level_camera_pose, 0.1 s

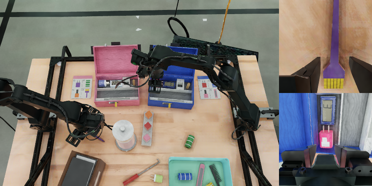R 65 946 507, 3 99 16, -10 16 -98, 37. L -255 1007 276, 0 100 0, -50 0 -86, 34. Camera 1033, -1 91 42, 100 1 0
R516737377503599516490516402037 L436752319500600500450500414034

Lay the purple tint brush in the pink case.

R516737377503599516490516402036 L436754319500600500450500413033
